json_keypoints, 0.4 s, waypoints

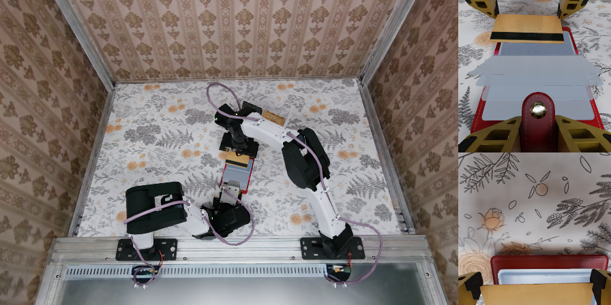R 352 -9 37, 12 2 -99, -25 -97 -5, 84. L 200 18 17, 88 -20 -42, -24 -97 -3, 21. Camera -166 -1 954, 49 3 -87, 0 -100 -3
{"right": {"points": [337.8, -11.6, 156.6, 364.7, 41.1, 40.0, 338.7, -59.5, 34.9]}, "left": {"points": [94.3, 42.6, 68.3, 195.4, -1.5, 16.8, 205.0, 37.9, 17.9]}}

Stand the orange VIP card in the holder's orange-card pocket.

{"right": {"points": [331.8, -15.4, 198.6, 384.3, 18.5, 85.0, 356.1, -75.5, 86.3]}, "left": {"points": [93.2, 41.3, 68.5, 197.0, 6.8, 18.2, 201.6, 26.3, 18.5]}}
